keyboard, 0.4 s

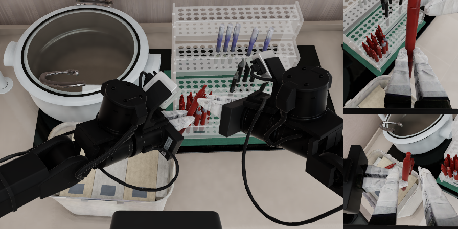R 71 530 350, -71 37 60, 70 46 54, 27. L 33 574 340, 70 45 55, 64 -4 -77, 8. Camera 854, 1 86 52, 100 -2 0

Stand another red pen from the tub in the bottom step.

R> a8 f4 w8 i1 x27 L> r1 x8
